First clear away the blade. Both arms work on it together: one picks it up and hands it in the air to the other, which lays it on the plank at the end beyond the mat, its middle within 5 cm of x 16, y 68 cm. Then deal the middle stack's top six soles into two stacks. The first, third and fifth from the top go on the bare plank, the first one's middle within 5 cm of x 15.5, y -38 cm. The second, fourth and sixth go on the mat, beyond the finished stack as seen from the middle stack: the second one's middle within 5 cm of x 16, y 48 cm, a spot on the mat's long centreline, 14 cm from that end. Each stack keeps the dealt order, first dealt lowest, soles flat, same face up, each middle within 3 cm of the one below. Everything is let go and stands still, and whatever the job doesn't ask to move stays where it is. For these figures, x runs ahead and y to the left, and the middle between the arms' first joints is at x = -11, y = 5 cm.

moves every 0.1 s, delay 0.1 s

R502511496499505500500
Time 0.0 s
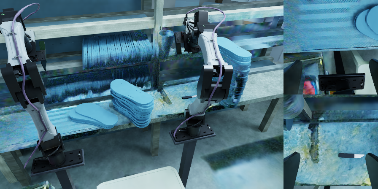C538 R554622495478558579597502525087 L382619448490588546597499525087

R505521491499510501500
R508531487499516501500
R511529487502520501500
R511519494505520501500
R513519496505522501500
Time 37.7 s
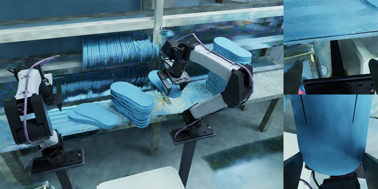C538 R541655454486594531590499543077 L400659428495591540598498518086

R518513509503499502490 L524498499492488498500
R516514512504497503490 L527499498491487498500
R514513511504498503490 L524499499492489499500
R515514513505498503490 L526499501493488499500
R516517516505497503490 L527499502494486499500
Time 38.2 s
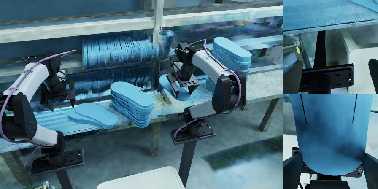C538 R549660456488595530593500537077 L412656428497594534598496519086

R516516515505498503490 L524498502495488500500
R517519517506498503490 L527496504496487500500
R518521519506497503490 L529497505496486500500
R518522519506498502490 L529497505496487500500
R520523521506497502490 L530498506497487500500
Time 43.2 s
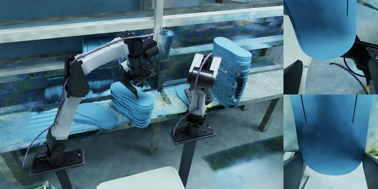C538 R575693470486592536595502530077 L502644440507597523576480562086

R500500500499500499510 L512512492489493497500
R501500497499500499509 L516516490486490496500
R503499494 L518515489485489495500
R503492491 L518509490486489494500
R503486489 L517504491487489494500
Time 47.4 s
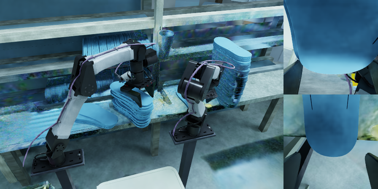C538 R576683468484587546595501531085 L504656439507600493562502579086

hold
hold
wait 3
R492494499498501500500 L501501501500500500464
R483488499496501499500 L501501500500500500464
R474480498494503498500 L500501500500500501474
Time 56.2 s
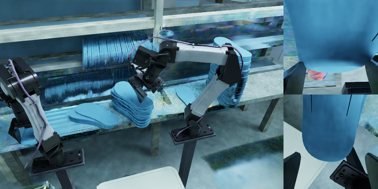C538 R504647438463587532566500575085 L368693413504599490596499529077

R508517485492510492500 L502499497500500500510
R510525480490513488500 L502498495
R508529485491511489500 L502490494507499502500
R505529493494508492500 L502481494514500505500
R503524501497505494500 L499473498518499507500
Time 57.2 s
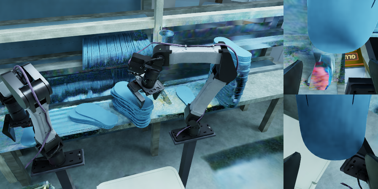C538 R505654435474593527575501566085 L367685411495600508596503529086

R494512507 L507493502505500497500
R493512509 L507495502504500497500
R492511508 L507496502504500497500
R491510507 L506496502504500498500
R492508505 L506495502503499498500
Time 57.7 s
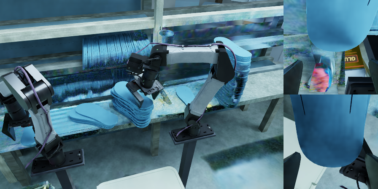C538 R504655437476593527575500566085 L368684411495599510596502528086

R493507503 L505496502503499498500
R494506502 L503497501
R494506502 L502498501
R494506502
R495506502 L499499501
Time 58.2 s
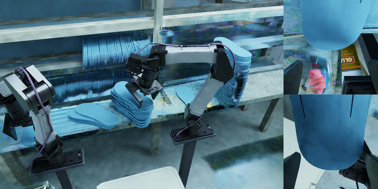C538 R503656437476593527575500566085 L369683411498599513596499529086

R496505502 L499499501
R498504502
R500503501
R501503500
R502503500
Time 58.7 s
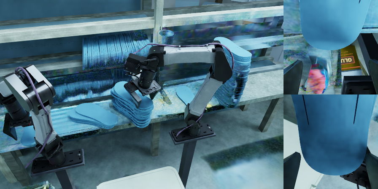C538 R501656438475593527575500566085 L369683411498599513596499529086

R502503500
R502503500
R502503499 L498499501
R502503499 L498499501
R502502500
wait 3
R501500500500500499464 L510494506502501501500
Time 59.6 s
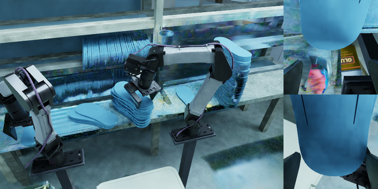C538 R501657438476593527575500566085 L369683411498599513596499529086

R501500500500500499464 L521488512503501502500
R501500500500500500472 L532483516505501502500
R501500500500500500472 L540483516505500501500
R501500500500500500472 L543486512504498499500
L533494504501497497500
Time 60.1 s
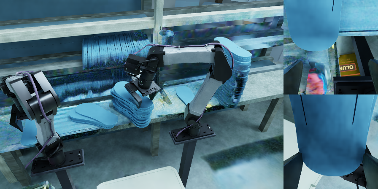C538 R501657438476593527575500567078 L377676418492597521597502524086

R503493500 L532496502500496497500
R504487499502501501490 L534495504500496497500
R505483499502501502490 L535493506500497498500
R519480504502504502490 L536491505501496500500
R532478509503507503490 L535489505501494500500
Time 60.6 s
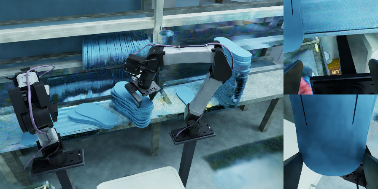C538 R502657438477593527575499566078 L393671423496596526598498521086

R534478510503507503490 L527490505501494501500
R540486513503508502490 L521490505502492502500
R545497515502509498490 L519491505502492503500
R549503516501509496490 L521490505502493503500
R538501510501505497490 L514491505502494503500
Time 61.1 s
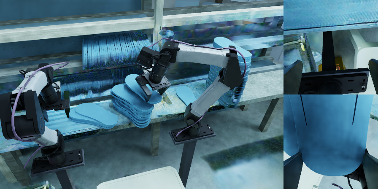C538 R516653444477592532583501555078 L406668425497596528598497520086

R535502510500504498490 L515490506503493503500
R536506511499504498490 L521490506503493503500
R535507511499504498490 L522490507503495503500
R534507510500502499490 L525489508504493503500
R532507510500500500490 L528490508503492503500
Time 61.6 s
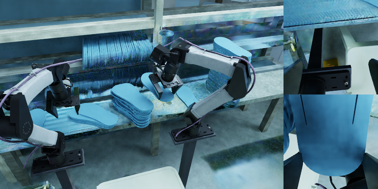C538 R530655450483593534589500546078 L417664427497595531598496520086

R526506508 L523492507502492503500
R521506508501498501490 L525493508503492503500
R518506508501497501490 L526492509504491503500
R517506509501498502490 L528492509504492503500
R515506512503498503490 L530491510504492503500
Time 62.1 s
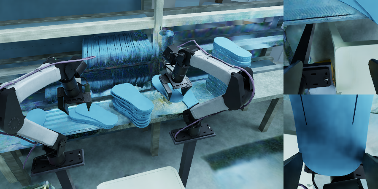C538 R542660453488594531592499538078 L431660428497594534598496520086

R512506513504497503490 L531491510504491503500
R513506514504497503490 L535490511504492504500
R506502512505496503490 L522494510504492503500
R507503514505496503490 L522495510505492504500
R509505515506496503490 L525494509505493504500
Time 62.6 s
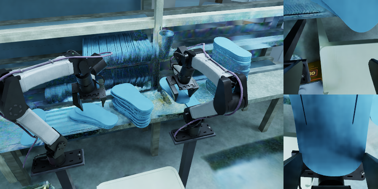C538 R549664455489595530593499535078 L444656429496594535597495523086

R514508516505499503490 L535491510505494504500
R508504514506497503490 L526495510505495503500
R509505516506496503490 L524497509505494504500
R512508518506497503490 L526496509505494504500
R517512519505499502490 L536494511505494504500
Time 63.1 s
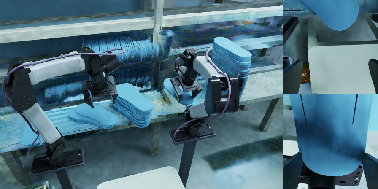C538 R555668458489594531595501533078 L457652431496592538596494526086

R511508517505497502490 L526498510505495504500
R513509520506496501490 L524500509505495504500
R518512522507497501490 L526500508505495504500
R524517524506498501490 L536498510506495504500
R517511521506497501490 L527501509505496504500
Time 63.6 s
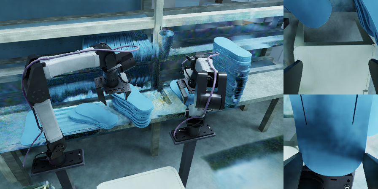C538 R565676462490595530596502527078 L474649432496591541596492528086

R516512523507495501490 L525504509505495505500
R518515524508496501490 L526504508505495505500
R522520524507497501490 L535503509506495504500
R516514521507497500490 L525506507505496505500
R509508519508495500490 L518507507505496505500
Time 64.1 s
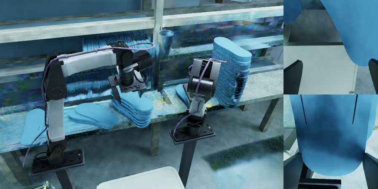C538 R572684465488595528596504526078 L488648434496590543595489530086

R504504518509495499490 L514506507505496505500
R503505514507497500490 L517505508505497505500
R501505511505498501490 L516507507505498505500
R501503511505498501490 L512509507504498506500
R501501510505498501490 L506510506504498507500
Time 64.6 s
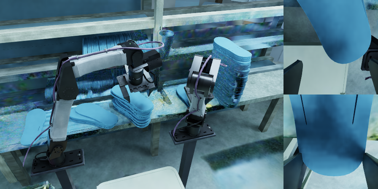C538 R575688468489594531596502529078 L496647434496589545594488532086

R499502509505498501490 L505509506504498506500
R499503508504499501490 L504509506504498506500
R498505508504499501490 L505509506504498506500
R498505508504499501490 L506509507504498506500
R498505508504499501490 L506510506504498506500
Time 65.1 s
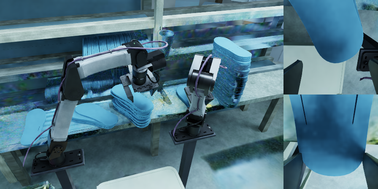C538 R575690468489594532596502529078 L499647435496589546593487533086

R498503507503499501490 L503511506504499506500
R498501506503499501490 L500511505503499506500
R498500505 L499510505503499506500
R497499504 L499510506503499506500
R497499504 L499510506503499506500
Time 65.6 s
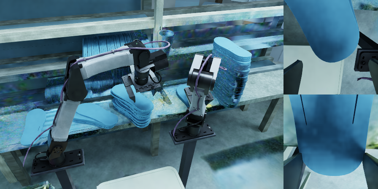C538 R575691469489594534596501529078 L501647435495588546593487534086

R497499504 L499511505503499506500
R498499504 L499510504503500505500
R498499504 L499505503502500503500
R498499503 L498501502
R498499503 L498501502
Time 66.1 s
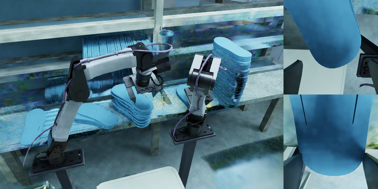C538 R575691469489593534596501529078 L501649436491587549594490534086

R498499503 L499502501
R498499503 L499502500
R499500502 L499502500
L499502500
L499502500
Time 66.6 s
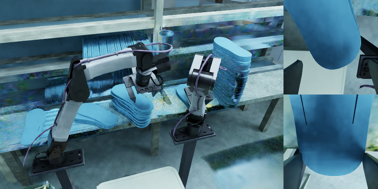C538 R575691470488593535596501529078 L501649436491587549594490534086

L499502499
hold
hold
hold
hold
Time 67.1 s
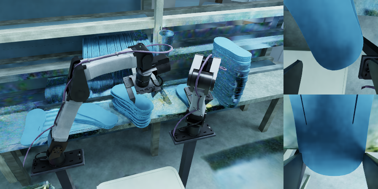C538 R575691470488593536596501530078 L500650436490587549594492534086

R499500499499500500514 L505505495499500501500
R499500499499500500509 L509511490497500502500
R501499496499500500508 L511516487496499503500
R504499493 L512517484495499504500
R505491490 L510512485496499502500
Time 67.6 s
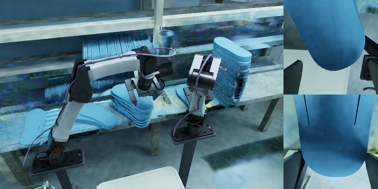C538 R574691471486592536595502530085 L502654434488587548594495534086

R505484488 L507506487496498501500
R504475489503500500500 L504507492496494500500
R503471491506500502500 L502509496496492500500
R502469495508499502500 L501512498497490500500
R500474497506498502500 L500508497497492500500
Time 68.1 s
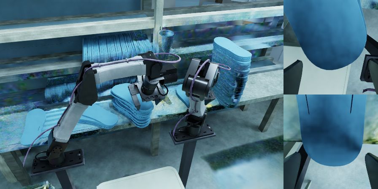C538 R576686468486589543596501528085 L505658432484587546593497538086

R499482497502498501500 L499504500497494499500
R500488497 L497501503497495499500
R501490497 L496500504497496500500
R503490498 L495500506497497500500
R504490498 L495500507497497500500
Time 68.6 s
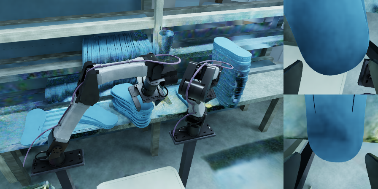C538 R574683468483587546595503530085 L504660434482587545590497543086

R504490498 L495500507497498500500
R504492498 L495500507497499500500
R502496497 L497500504
R502499497 L498500501
R502500498 L499500499497501500500
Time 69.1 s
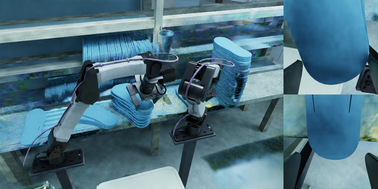C538 R575681468483587547595502530085 L503660436480587544589497545086

R503500499 L500500499497501500500
R503500500 L500500499497501500500
R503500500 L500500499497501500500
R502500500
hold
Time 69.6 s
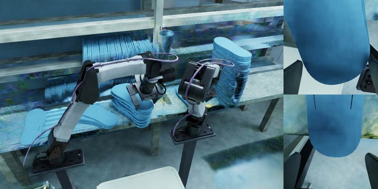C538 R575681468484588545595502530085 L503660436481588543589498545086

hold
hold
L499501499
L498501499
hold
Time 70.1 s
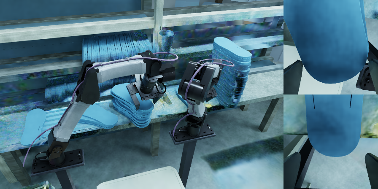C538 R575681468484588545595502530085 L503660436481589542590498545086

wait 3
L499501500
hold
hold
L499501501
R492495500499500500500 L499501501500500500464
R485491500497501499500 L499501501500500500464
R485491499497501499500 L499501501500500499471
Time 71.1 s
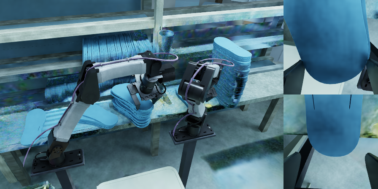C538 R575680468485588545595501531085 L503660436481589542590499545080

R485492496495503500500 L499501501501500499471
R487496492493505501500 L499501501500500500471
R486496492493504501500
R488496493494504501500
R490497493495504501500
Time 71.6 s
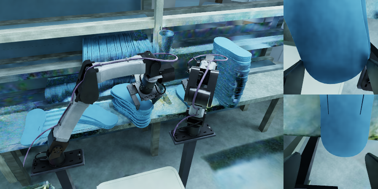C538 R569676469486589543595500531085 L502660436481589542590498545080

R491497493495504500500
R490497493495503500500
R490497494495503500500
R494498495496503500500
R497500495496503500500
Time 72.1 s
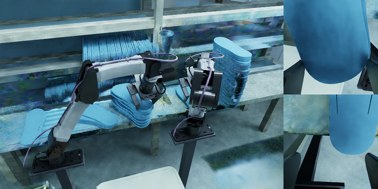C538 R566674468487590541595500531085 L502660436481589542590498544080

R499501495497503500500
R498501495497502501500
R498501496
R498501496
R498501497
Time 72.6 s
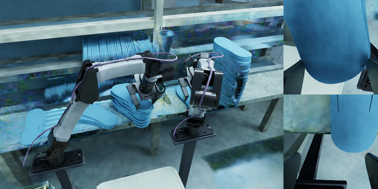C538 R566674467487591540596501529085 L502660437481589542589498545080

R499501498
hold
hold
hold
hold
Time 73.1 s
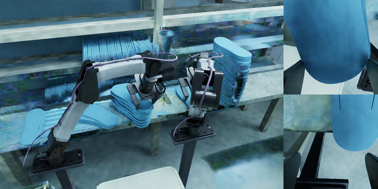C538 R565674467487591539596502528085 L502660437481589542589498545080

R487493499497500499500 L499492498503500498490
R474485497495501498500 L497483497506501497490
R465478494494501498500 L487479494505503498490
R466478489493504498500 L476476493505506499490
R478486487493507498500 L475476494505506499490
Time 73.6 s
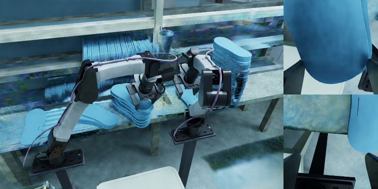C538 R554667467485592535594501535085 L499660435479588542590500544080

R480488483494505499500 L471475495505509499490
R479486480496502499500 L470474497505510497490
R480485481 L472475497505510496490
R480484480501498500500 L470474499506509494490
R483484478502496501500 L468478501506508493490
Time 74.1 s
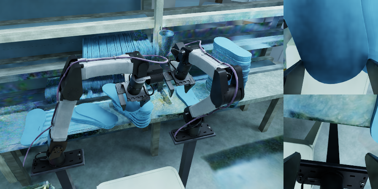C538 R544662462485594531592502538085 L487657431478588541593507535080

R484485478503495501500 L468482501506506494490
R485487481504496501500 L467483501506506493490
R486490483503496501500 L467485500506506492490
R486491484503496501500 L463488499506506492490
R492493491503499501500 L476487501506505492490
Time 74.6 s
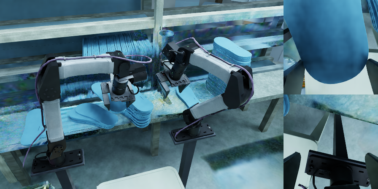C538 R534656453478592532586503551085 L468656428480588542595508529080

R490494492503499501500 L477488501506505492490
R487495491504499501500 L475491500505505492490
R482494489504496501500 L464493497504505493490
R487495493504499501500 L474490498505504492490
R486496494504499501500 L476490498505505492490
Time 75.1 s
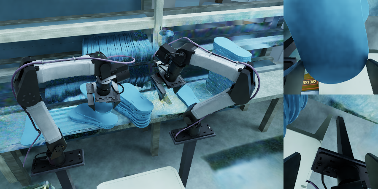C538 R528654447473591533581503559085 L454655427482588543596507526080

R481497493504498501500 L474494497504506493490
R475497490503496501500 L466497496503506494490
R480497496503498501500 L476494497504506493490
R474497495504498502500 L477493497505507493490
R466497493505496504500 L474496496504507494490
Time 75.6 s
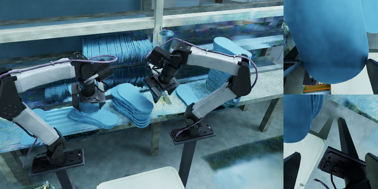C538 R521653443473591531576500565085 L440654425484589544597506522080

R457496488505493505500 L467498495504507494490
R464496495505496506500 L479496498505506494490
R465495497505497507500 L479496498505508494490
R464494496505497508500 L476498498504509495490
R468494496504497507500 L479499499504507495490
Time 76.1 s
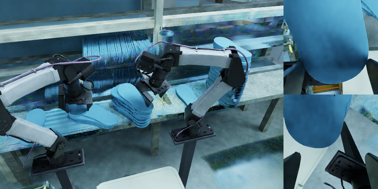C538 R510653437470590530568498573085 L426655422485590542598506520080

R476496500504499506500 L481497499506509494490
R485497505503501506500 L481499500506510495490
R489496505503501505500 L476501500506509495490
R490497505503501505500 L477499502507511495490
R490497505503501505500 L481498504508513495490
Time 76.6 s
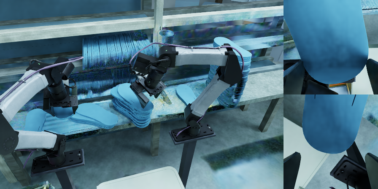C538 R507653436468590530567499574085 L412656418487591539598505521080

R490497505503501505500 L483498507509514496490
R492498504502501504500 L485499508510515497490
R495499502 L485499510511515498490
R498500501 L484499511512516498490
L482498513513516499490
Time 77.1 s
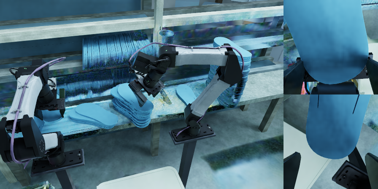C538 R504652437465588533567500574085 L403657414492593536598501519080

L480498513513516500490
L478500514512516501490
R502501500 L475503513512516501490
R502501500 L472504512512516502490
R502501500 L468506511512517503490
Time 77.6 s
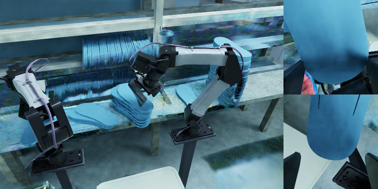C538 R504652437464587533568500574085 L393659412498593538599496515080

R502501500 L465507511512518504490
R502501500 L462510511512518505490
R502501500 L458511511512517506490
R502501500 L463508513513516507490
R502501500 L465514515513514508490
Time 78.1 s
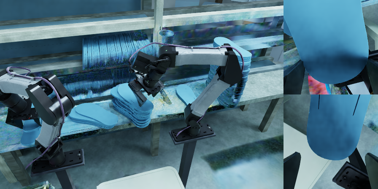C538 R504652437464587533568500574085 L379667409511592537599487503080

R502501499 L465518517513512510490
R501501499 L465525517512510509490
R502501499 L473519515510508508490
L480520517510506509490
L484520519510504509490
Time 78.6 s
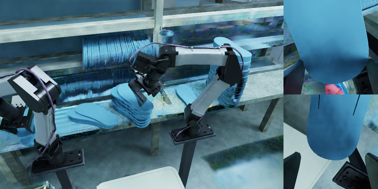C538 R504652437464587533568500574085 L371675410513591539599488494080

L488523519510503507490
L488519519509502507490
L488514519509502507490
R501502500 L489510518509501507490
R501501500 L492509517509501506490
